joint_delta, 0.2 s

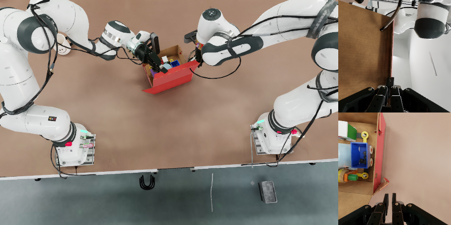R joints 6 5 41 -139 -2 142 23, 327 -164 133, -3 1 -100, 43 -90 -2, 11. L joints -11 31 -27 -120 -73 87 52, 220 22 278, -76 -64 12, 13 4 99, 4. Camera -255 16 1139, 31 0 -95, -6 -100 -1

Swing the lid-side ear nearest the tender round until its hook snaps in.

R522527496522455499591501 L499502501498500506509497
